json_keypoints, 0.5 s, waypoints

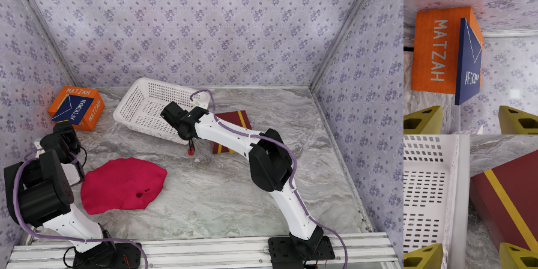R 425 6 120, 65 -25 -72, -32 -95 4, 45. L 405 487 141, 92 32 -23, 24 1 97, 45. Camera -122 35 848, 57 -4 -82, -4 -100 2
{"right": {"points": [347.6, 36.4, 206.7, 435.7, 37.3, 118.9, 415.1, -24.4, 121.7]}, "left": {"points": [294.7, 449.0, 168.2, 412.7, 487.6, 172.2, 397.4, 486.8, 109.3]}}

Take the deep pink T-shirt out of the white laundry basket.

{"right": {"points": [352.4, 44.1, 209.4, 446.5, 43.8, 128.4, 424.5, -16.2, 128.2]}, "left": {"points": [308.9, 455.8, 138.2, 426.1, 491.3, 158.6, 420.3, 489.8, 95.0]}}
